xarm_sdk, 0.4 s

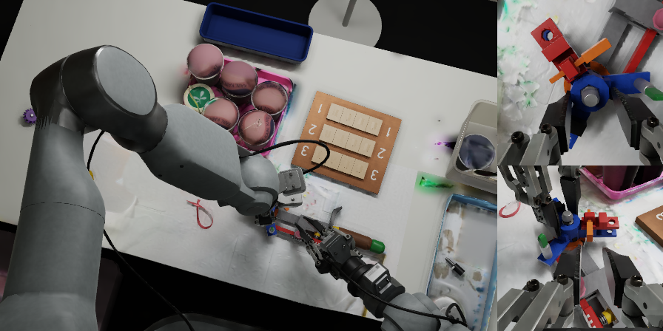R 327 -22 77, 48 70 -53, 83 -56 0, 22. L 343 60 41, 3 -7 -100, -91 -42 0, 35. Camera 142 42 1317, 22 6 -97, 26 -97 0
right.set_servo_cartesian([327.3, -22.1, 76.8, -179.8, -58.2, 55.5])
right.set_gripper_position(187)
left.set_servo_cartesian([342.7, 60.4, 41.0, 180.0, -4.6, -65.1])
left.set_gripper_position(299)

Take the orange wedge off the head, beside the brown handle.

right.set_servo_cartesian([332.9, -16.7, 72.0, -180.5, -57.8, 56.0])
right.set_gripper_position(179)
left.set_servo_cartesian([342.8, 60.4, 41.1, 179.9, -4.6, -65.2])
left.set_gripper_position(0)
